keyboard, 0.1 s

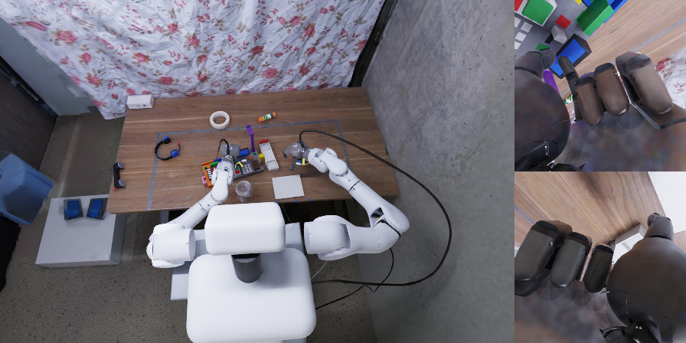R 146 1211 696, -1 100 4, 29 4 -96, 58, tips -52 -121 239, -52 -191 243, -20 -140 138, -1 -142 133, 16 -149 128. L -110 1223 725, -4 99 12, -33 -13 93, 5, tips -77 154 209, -78 171 214, -43 152 124, -25 150 119, -8 162 112. Camera 1305, -1 88 47, 100 1 0

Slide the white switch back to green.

R> z2 L> a2 f3 w1 x5 thumb 2 3 -2 index 2 -3 -1
